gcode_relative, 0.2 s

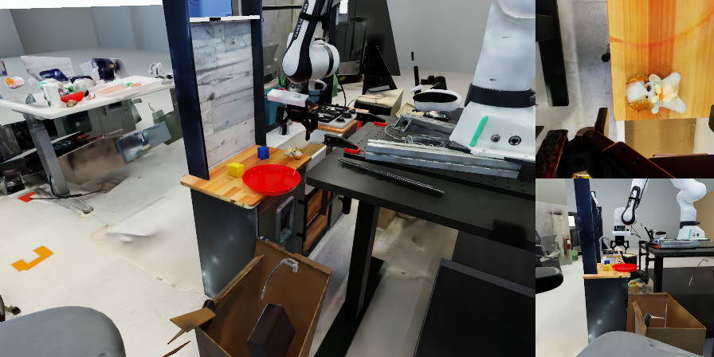R 536 -3 82, 1 0 -100, 100 5 1, 88. Camera -6 917 488, 52 -71 -47, -81 -58 0

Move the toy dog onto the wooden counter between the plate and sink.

G91 G1 X-0.6 Y0.3 Z-0.1
